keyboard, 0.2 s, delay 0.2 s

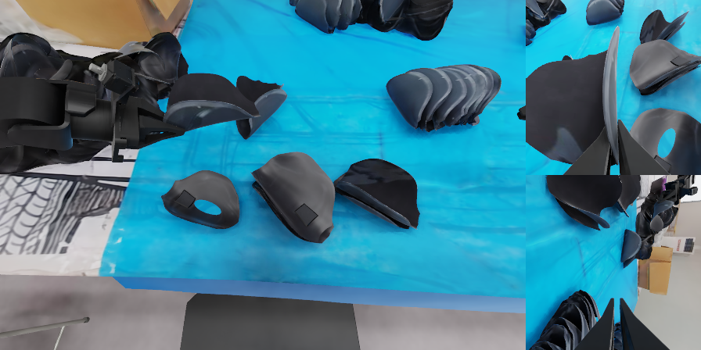R 423 270 272, -88 45 17, -43 -89 13, 6. L -142 295 259, 81 51 29, 22 19 -96, 5. Base. Camera 451, 0 86 50, 100 0 0

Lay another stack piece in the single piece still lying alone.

L> a7 f3 s14 i1 e7 j1 x5
